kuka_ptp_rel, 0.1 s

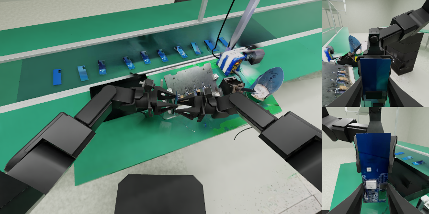R joints -28 26 46 -64 -7 61 -37, 490 -42 158, 0 100 -1, 100 0 -1, 37. L joints 24 -17 -34 70 12 -66 16, 489 -26 196, -1 -100 0, -100 1 0, 38. Torso joints 0. Base. Camera 218 29 630, 49 -2 -87, 1 -100 3

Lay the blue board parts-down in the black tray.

R: GRIP(52.4)
L: PTP_REL {A1 0.02, A2 0.01, A3 -0.01, A4 -0.04, A5 -0.02, A6 -0.01, A7 0.05}
L: GRIP(0.0)
